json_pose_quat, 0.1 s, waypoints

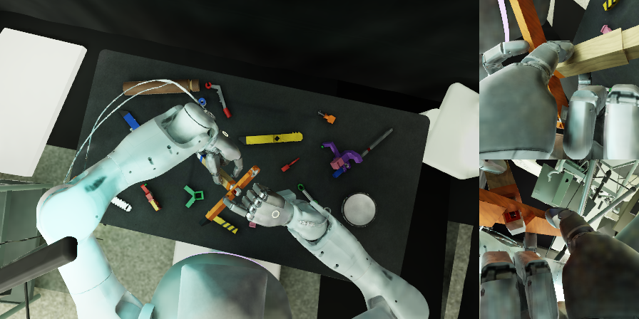R 310 30 275, 19 89 -43, -31 -36 -88, 23, tips -47 -81 197, -46 -112 198, -27 -79 96, -7 -82 91, 12 -87 82. L 358 51 251, -79 -2 -62, 52 -56 -64, 15, tips -46 84 191, -49 112 194, -26 78 96, -7 82 92, 11 86 82. Camera 381 10 1287, 4 1 -100, 16 -99 0
{"right": {"position": [0.310, 0.030, 0.275], "rotation": [0.535, -0.825, 0.183, 0.006], "gripper": 0.023, "thumb": [-0.047, -0.081, 0.197], "index": [-0.046, -0.112, 0.198], "middle": [-0.027, -0.079, 0.096], "ring": [-0.007, -0.082, 0.091], "little": [0.012, -0.087, 0.082]}, "left": {"position": [0.358, 0.051, 0.251], "rotation": [0.196, -0.792, -0.425, 0.392], "gripper": 0.015, "thumb": [-0.046, 0.084, 0.191], "index": [-0.049, 0.112, 0.194], "middle": [-0.026, 0.078, 0.096], "ring": [-0.007, 0.082, 0.092], "little": [0.011, 0.086, 0.082]}}

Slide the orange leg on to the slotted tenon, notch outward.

{"right": {"position": [0.313, 0.034, 0.271], "rotation": [0.534, -0.824, 0.187, 0.004], "gripper": 0.000, "thumb": [-0.048, -0.081, 0.197]}, "left": {"rotation": [0.195, -0.792, -0.425, 0.393], "gripper": 0.000, "thumb": [-0.046, 0.082, 0.192], "index": [-0.049, 0.111, 0.194]}}
